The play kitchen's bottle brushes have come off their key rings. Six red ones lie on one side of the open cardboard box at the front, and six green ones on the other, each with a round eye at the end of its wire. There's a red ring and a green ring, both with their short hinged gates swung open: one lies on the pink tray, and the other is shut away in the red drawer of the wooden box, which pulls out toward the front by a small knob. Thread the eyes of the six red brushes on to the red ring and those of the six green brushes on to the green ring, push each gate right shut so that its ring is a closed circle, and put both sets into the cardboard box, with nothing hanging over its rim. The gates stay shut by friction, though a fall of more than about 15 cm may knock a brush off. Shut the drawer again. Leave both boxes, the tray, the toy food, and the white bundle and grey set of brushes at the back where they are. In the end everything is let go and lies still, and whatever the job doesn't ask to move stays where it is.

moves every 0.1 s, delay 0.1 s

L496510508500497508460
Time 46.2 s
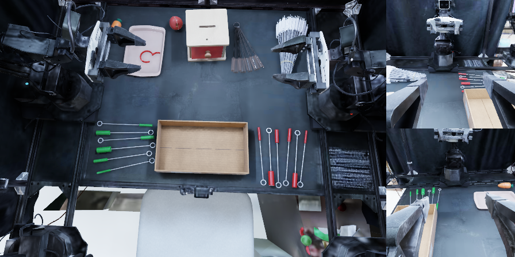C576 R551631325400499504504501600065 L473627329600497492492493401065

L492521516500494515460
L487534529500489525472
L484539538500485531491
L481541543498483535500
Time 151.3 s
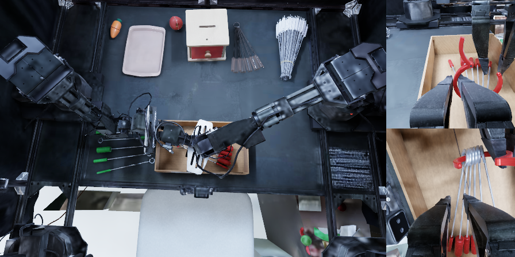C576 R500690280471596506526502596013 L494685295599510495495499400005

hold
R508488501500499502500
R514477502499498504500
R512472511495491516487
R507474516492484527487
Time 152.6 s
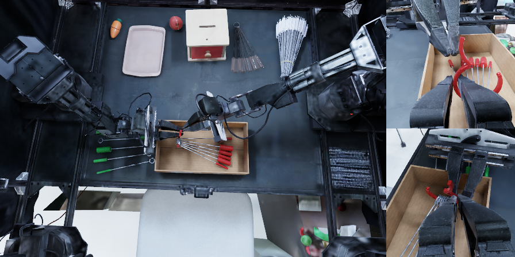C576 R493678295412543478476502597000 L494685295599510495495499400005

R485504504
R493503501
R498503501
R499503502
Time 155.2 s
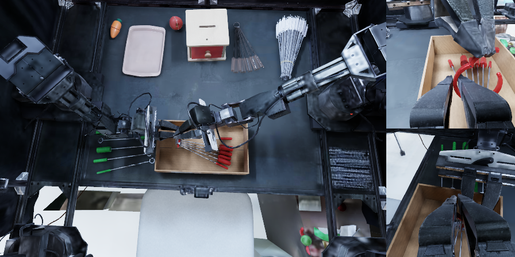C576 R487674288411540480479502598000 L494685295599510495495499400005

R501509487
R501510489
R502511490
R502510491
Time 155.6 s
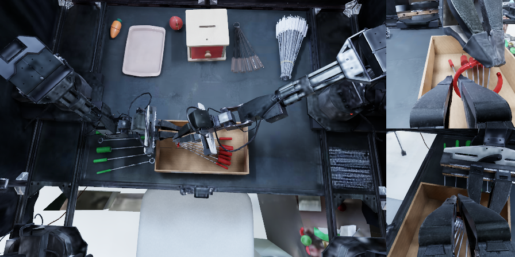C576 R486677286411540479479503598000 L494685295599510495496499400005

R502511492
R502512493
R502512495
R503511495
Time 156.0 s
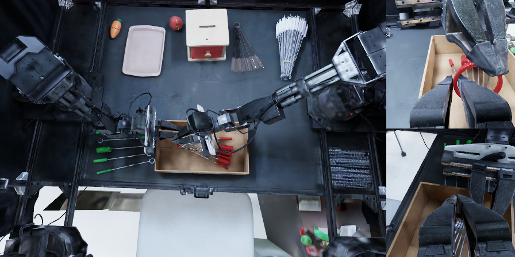C576 R486678285410539479478502598000 L494685295599510496496499400005

R504510495
R505511495501499497500
R505510495501499497500
R505510496501499497500
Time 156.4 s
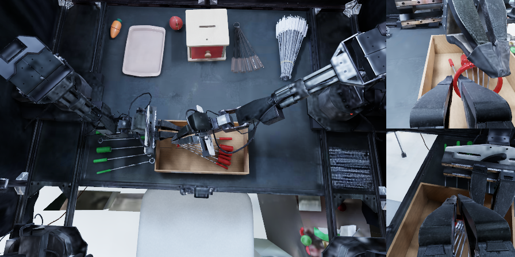C576 R485678285410538479478502598000 L494685295599510495496499400005

R506511495502498497500
R505511495502498498500
R505510495502498498500
R507502493501498498500
R509494491501498497500
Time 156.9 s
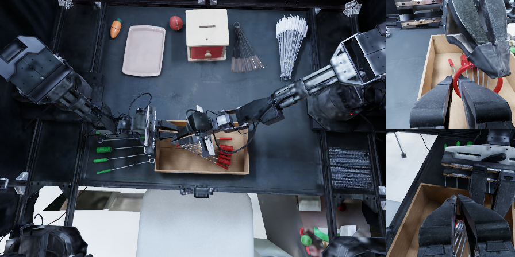C576 R485678285410538479478502598000 L494685295599510495495499400005

R522493488501496497500
R533493485500495499500
R540496506512491495540
R539495529523488491540 L500502499
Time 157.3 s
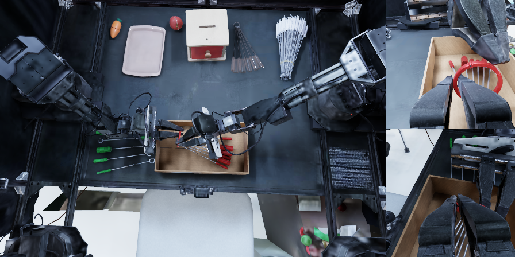C576 R494678282413544476473500596010 L495684295599509496496499400005

R533492555533489489529 L501505498501509508495
R529493570538491488509 L502507497502518515495
R530496574541492485500 L503510500503521521495
R531496573543493482500 L501513499504521525495
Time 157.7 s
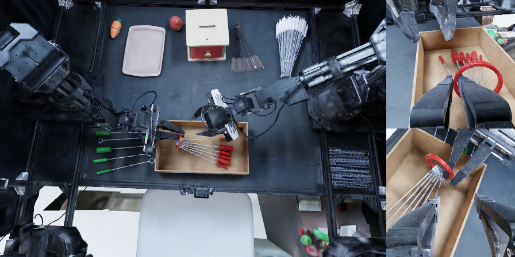C576 R504677300424563486459470586039 L496685293596520482482499402005

R530495573541492480500 L498517493505517527495
R526490572539491480500 L498518491507512526495
R525489573532488477500 L499517487507509524495
R526490572526486473500 L501516487508506523495
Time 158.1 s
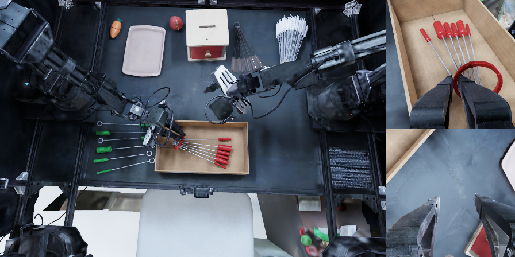C576 R516678324445582514437448558039 L495692291580551468464497407005

R521494572520484469500 L502516488508504522495
R517499570516481466500 L502516488508503523495
R500511561511476464500 L501515487508504521495
R485519553506473464500 L500516487508504519495
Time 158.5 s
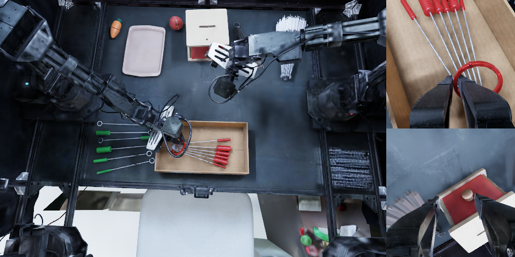C576 R523677349475593527409468526039 L494698288561574471461496408005

R479519535502479473500 L500510490505503511495
R481515522500485482500 L501504494502502505495
R489506509500492491500 L503501495
R495500503500496496500 L503500496
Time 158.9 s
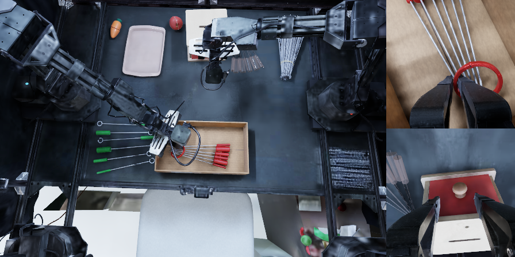C576 R518684362499597526400498502039 L493701286550583474459496409005

R499496500 L503499496
R500496500 L502500497
R500497500 L502500497
R500497500 L501500497
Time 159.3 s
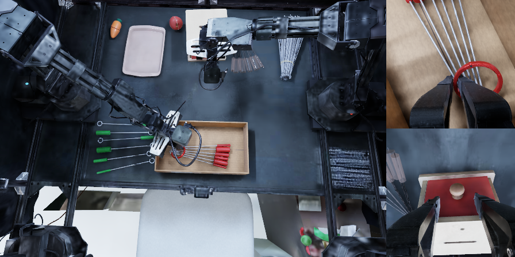C576 R517684362500597526400500500039 L494701286550583474459496409005

R501498500
R500498500
R500498500
R499498500
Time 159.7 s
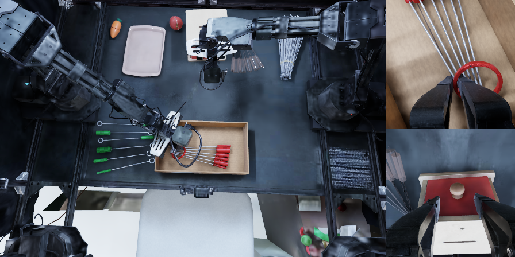C576 R517684362501597526400501499039 L494701285550583473458496409005

R500498500
R500498500
R500498500
hold
R499510508506499501500 L500499500500500500514
R497521515513499502500 L500499500500500500512
R498530516513499501500 L500500501500500500509
R500536513510498499500
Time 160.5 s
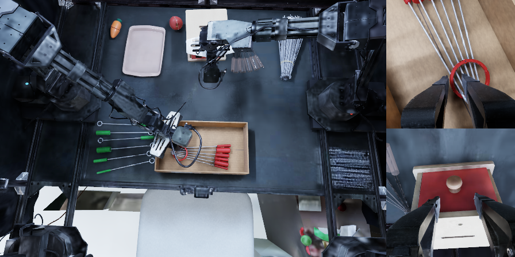C576 R516686366498594534400498499039 L494701285549583473458496409015

R502534510505498498500
R503531508502499498500
R505523505 L496490502
R506515502 L492481504
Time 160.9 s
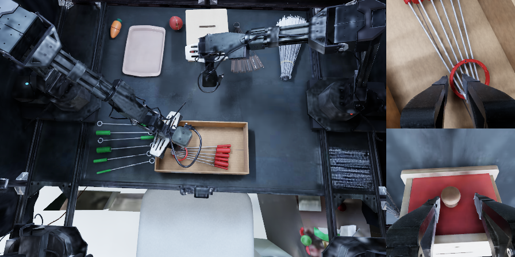C576 R514695370497591541400498496039 L494701285549583473458496409016

R506511502500501498461 L490468505
R506510501500501498461 L487464506
R506509490500501498475 L484453513499498498500
R507509479499502498477 L483442520498496496500
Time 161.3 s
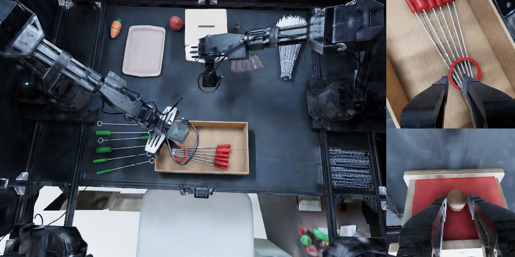C576 R514696370497591541400498497024 L492690286550582473457496410016

R508508468499502498477 L479448540495491490500
R508508459498501498477 L476460559494486485500
R509508457498501498490 L476469571494482481500
R509508458 L475473573495481479500
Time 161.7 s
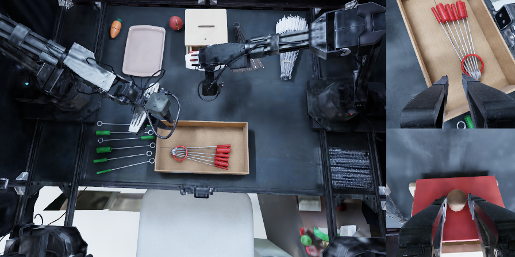C576 R514696362497591542400498497024 L485671300565572474467496406016

R510508457499501498490 L473477573497479479500
R510508456499501497490 L473480573498477479500
R510508460499501497490 L472485574500475480500
R510508466499500497490 L472489575501473480500
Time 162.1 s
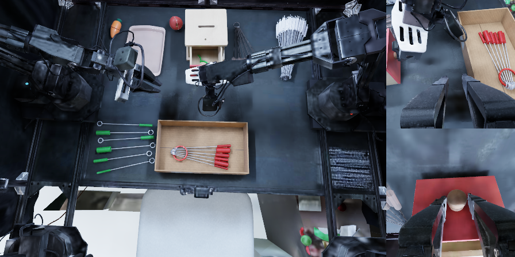C576 R514696348496591542400497497024 L478660326587549490490497401016

R510508479 L472493576503471480500
R509507488 L471496576504470480500
R508507492499501497490 L471498575506470482500
R507507492 L471499573507470483500
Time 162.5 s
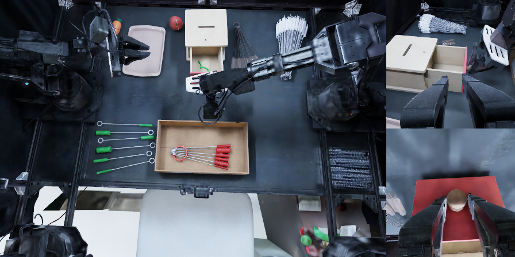C576 R515696343497591542400498497024 L470654353595522523524498403016

R508507492499501497517 L477502556506477488500
R508507492499501498517 L483505539504484492500
R506494491499500498514 L490508520501492497500
R502478494 L495509508499496500500
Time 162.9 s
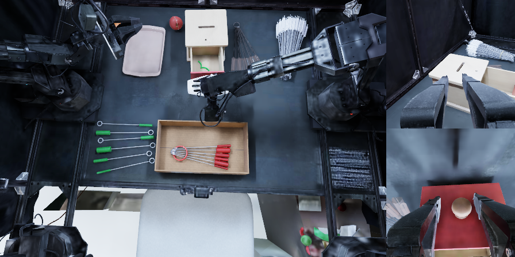C576 R517698341499592540400500498038 L464651372588502548548499412016

R499459500496500499500 L497512502498498502500
R493444504490499501500 L498512500498499503500
R491446523477500500500 L498512499498500503500
R490454543466502498500 L498511500498500503500
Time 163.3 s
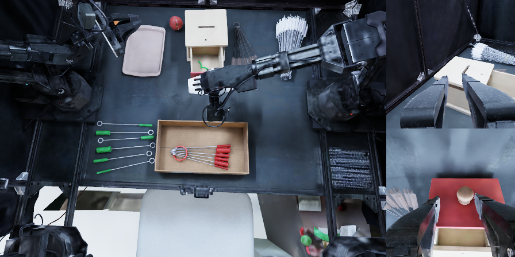C576 R518688338504595531400506495039 L463651373586501550550498414016

R491461559459505499500 L498509500498500503500
R491467561456506501500 L498506501
R493477547464505502500 L499503501
R494481535472504504500
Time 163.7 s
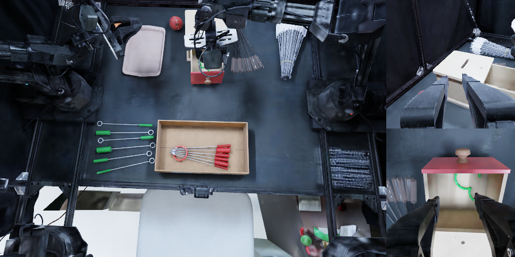C576 R517677355506598484400505496039 L463653373587504550550499413016

R494486517485501504500
R495491508494500503500
R496493504499500503500
R497495505
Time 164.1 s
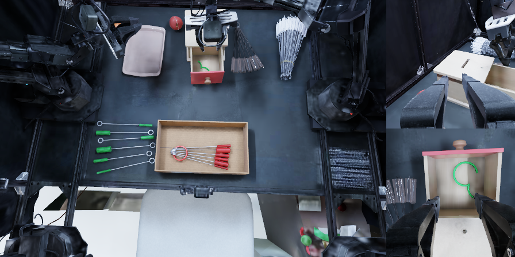C576 R517674361504594465400503497039 L463653373586505550550499413016

R497495506
R497495506
R498496504
R499497504
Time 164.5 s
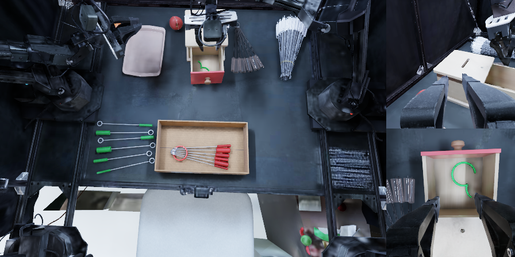C576 R516673361503594465400502497039 L463653373586505550550499414016

R500497504
R500497503
R500498501
hold
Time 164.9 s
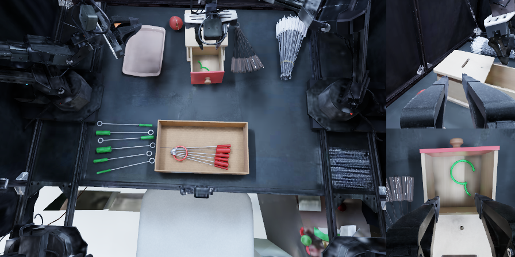C576 R516673362502594466400501497039 L463653373586505550550498414016

hold
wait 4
R502502493509495500476
R505505486518491500476
R505509482521489500487
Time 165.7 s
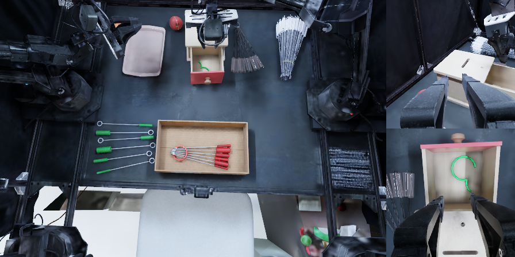C576 R517673362503597475400501495018 L463653373586505550550498414016

R503513481521488500500
R503511490514493499500
R504507496507498499500
R504503498
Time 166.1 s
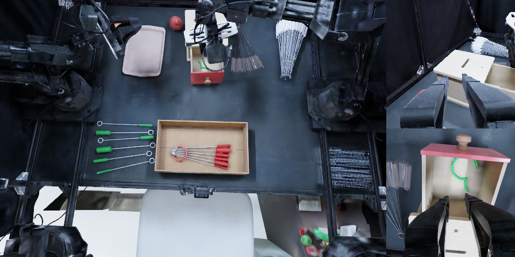C576 R516676357504600492401503484017 L463653373586505550550498414016

R503502499
R503502498
R503502498
R502501499
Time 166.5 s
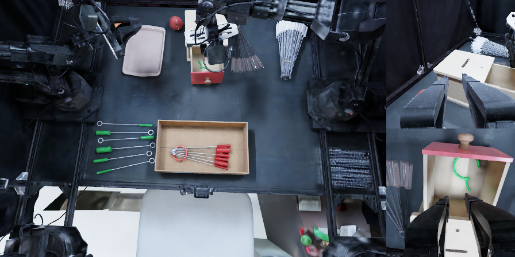C576 R517676358505600494401504485017 L463653373586505550550498414016

hold
R501501499
hold
hold
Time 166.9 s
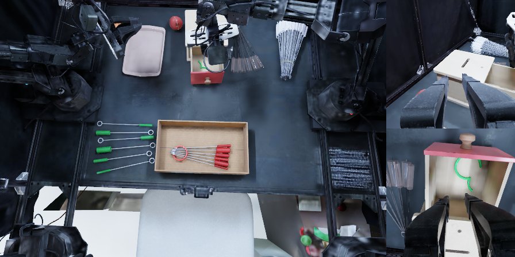C576 R517677358505600494401504485017 L463653373586505550550498414016

hold
R500512499
R500524499
R500533499
R500538499
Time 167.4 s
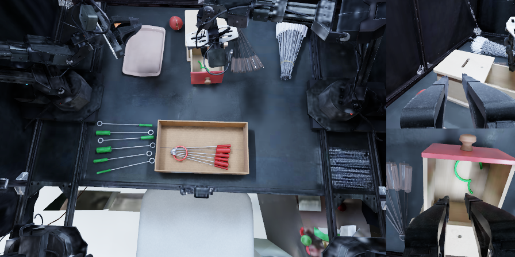C576 R517680357504600494401503485017 L463653373586505550550498414016

R501541499
R501541499
R501535499
R502530498
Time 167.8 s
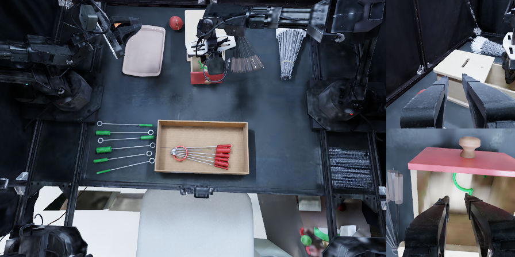C576 R517691357503600494401502486017 L463653373586505550550498414016

R502527498
R503526498
R503525498
R503524497
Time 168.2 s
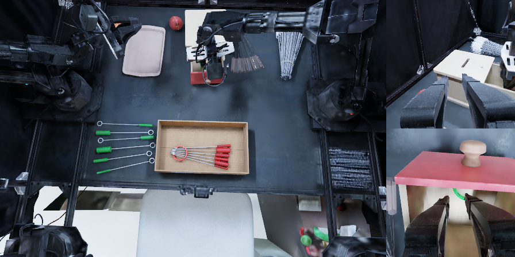C576 R517698357503600495401502486017 L463653373586505550550498414016

R503523498
R503522498
R502516498
R503512498
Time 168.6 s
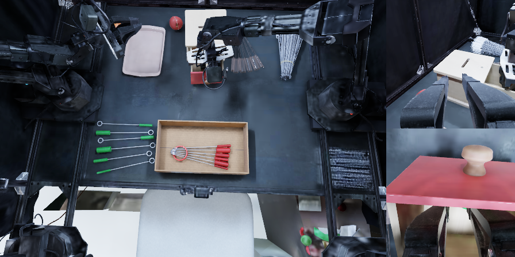C576 R517702357503600495401502486017 L463653373586505550550498414016

R502509498
R503509498
R503509498
R502509498
R502507498
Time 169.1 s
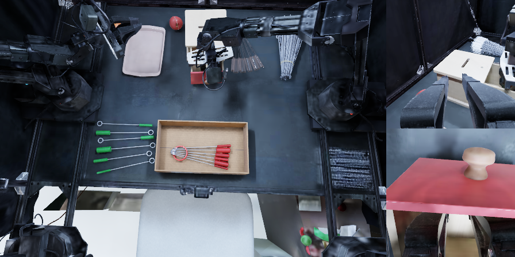C576 R518704357504600494401503486017 L463653373586505550550498414016

R501504500
R501502500
hold
hold
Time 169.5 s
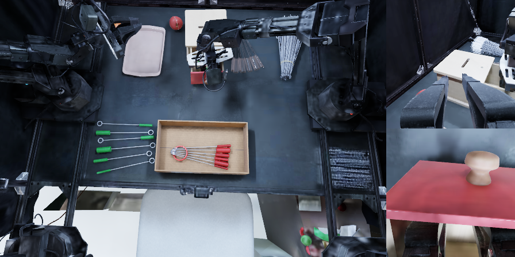C576 R518705357505600494401504485016 L463653373586505550550498414016

hold
R500502500
R500502500
hold
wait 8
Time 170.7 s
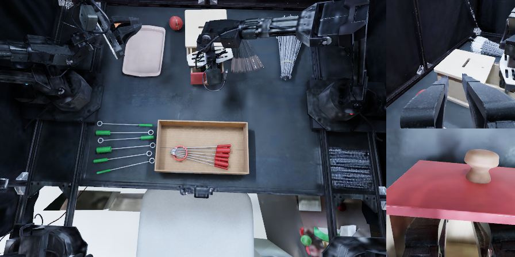C576 R518705356505600494401504485016 L463653373586505550550499414016

R500500500500500500484
R500500500500500500484
R502500501500500499495
R502500501
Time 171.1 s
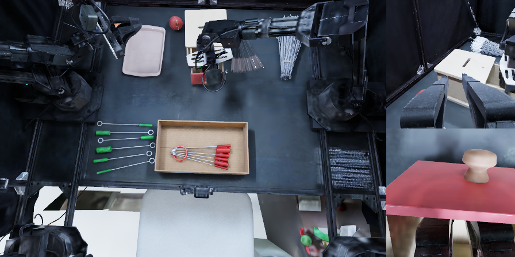C576 R517705356504600494401503485004 L463653373586505550550499413016

R502500501
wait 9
R501492501
R501484501
R499475501
R497468502
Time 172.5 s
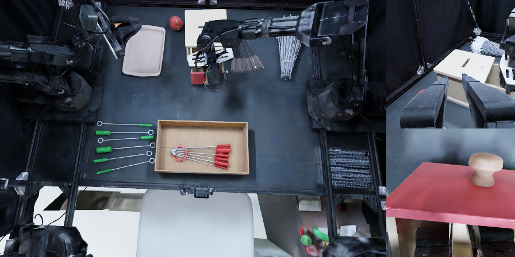C576 R519704356508599493401507485004 L463653373586505550550499413016

R494459503501500504497
R491452503501500505497
R491448503501501505497
R492447503501501505497
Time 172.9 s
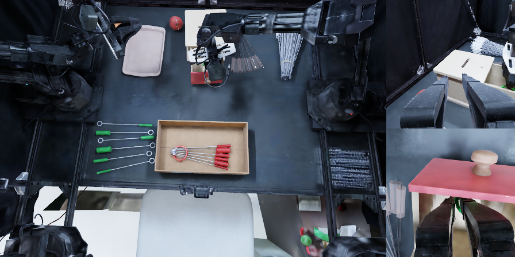C576 R520696356509599492402508484004 L463653373586505550550499413016

R492447503501501505497
R492447503501501505497
R495450497503496514497 L508502488502505500513
R498453491505491522497 L515504477503510501513
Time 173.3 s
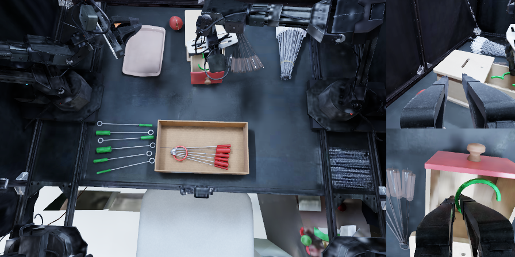C576 R519682356506600493402505483004 L464653372587504549549499413021

R500460482508484533497 L528508457506517502507
R502469475510480538497 L535512445507522503500
R502474472513478541497 L540512437508524502500
R503476472514479542497 L540511438508523501500
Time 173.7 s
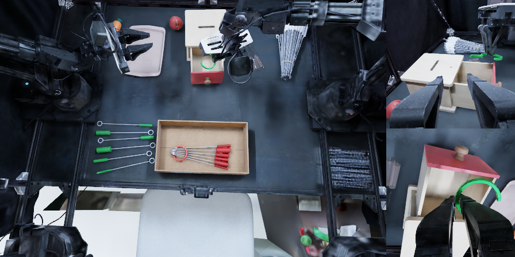C576 R520672349467594503414471459004 L475657354596504526526508404028

R501478475517482541497 L541510438509521500500
R499479477519485541497 L540510438509520499500
R494482479519485541497 L544510445508517499500
R490484481519485541497 L547509453508513499500
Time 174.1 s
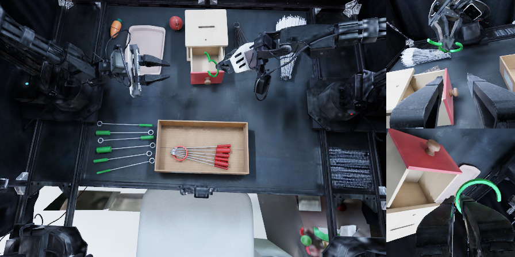C576 R521668342431572511440452436004 L488660334600503504503518402028

R484486487517485541497 L540507472506507499500
R481488490516486541497 L531504486504503498500
R480493493515489536497 L517501497
R480495498513493531497 L507498500
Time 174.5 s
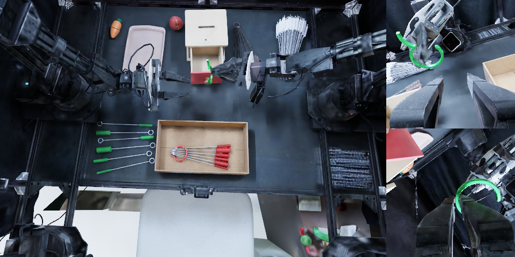C576 R515665337405530508477451416004 L501663324600502495495525403028

R487496501507497520497 L501497501
R495496503503500510497 L499498501
R499496503501501504497 L498497501
R500497503 L498497501
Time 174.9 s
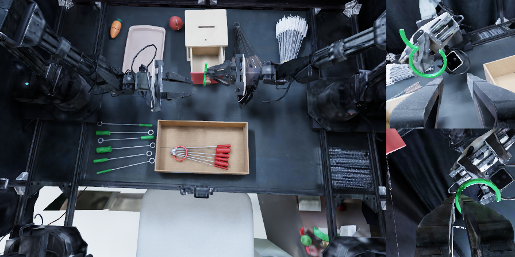C576 R511664336401509506491457410004 L502664323600501495495526404028

R499497502 L498497501
R499497502 L498498501
R499498501 L498498501
R500498501
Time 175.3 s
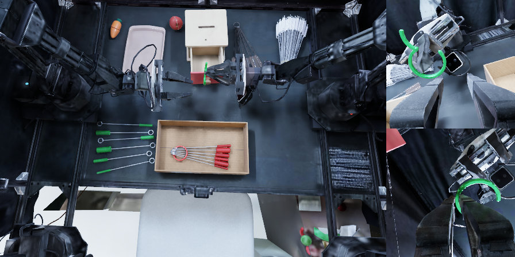C576 R511664337401508506491457410004 L502663323600501495495526403028

hold
hold
L499502500
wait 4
L509498504501498503500
L519495507501496504500
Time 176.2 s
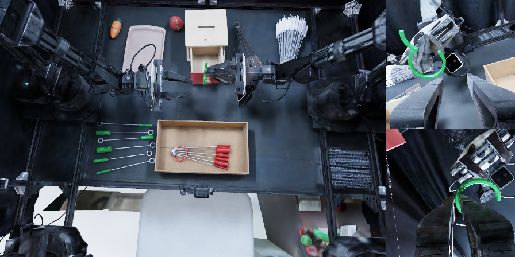C576 R511664337401508507491457410004 L502664324600502495495526404028

L528492507501497503500
L533491506500497501500
L531494505
L529498503
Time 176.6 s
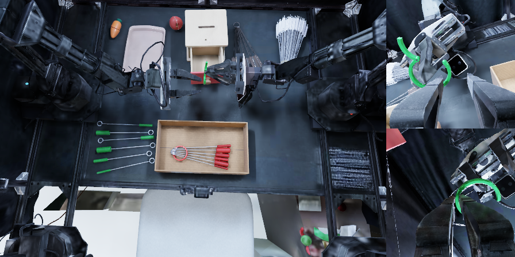C576 R511664337401508507491457410004 L510662325600506498497526404028

L520497502
L512497502
L506497501
L505497501
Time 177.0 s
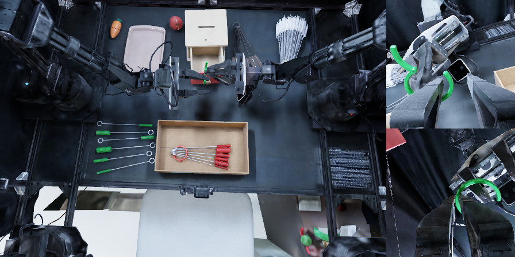C576 R511664337401508507491457410003 L515662325600506499498526404028

L505497501501500499472
L504497501501500499472
L502499500500500500485
L501499497
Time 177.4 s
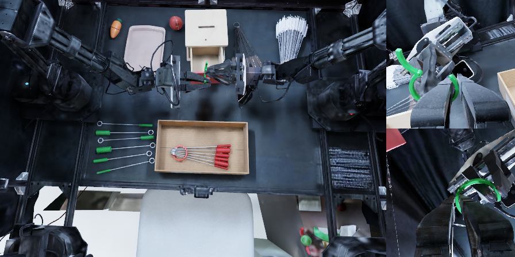C576 R511664337401508506491457410004 L516661326600505500498527404004

L501500497
L501499497
L500499497
L500499498
L500499498
L500499498
L500499498
L500499498
L500499498
L500499498
L500499498
L500499498
L500499498
L500499498
L500499498
L500499498
L500499498
hold
R499499500500500500514
R499500500500500500514
